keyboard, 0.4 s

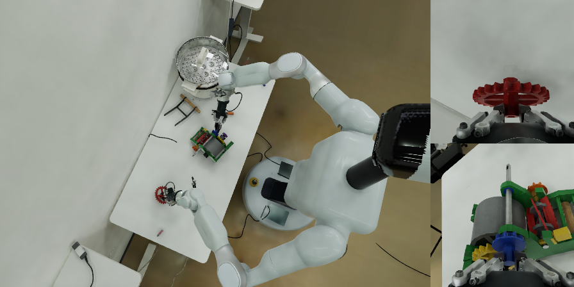R 8 1249 367, -18 60 -78, -61 55 57, 16. L -303 1272 5, -69 72 4, 19 24 -95, 19. Camera 1336, 0 97 23, 100 0 0

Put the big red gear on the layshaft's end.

R> x16 L> d30 r3 w38 i11 q2 l13 x19
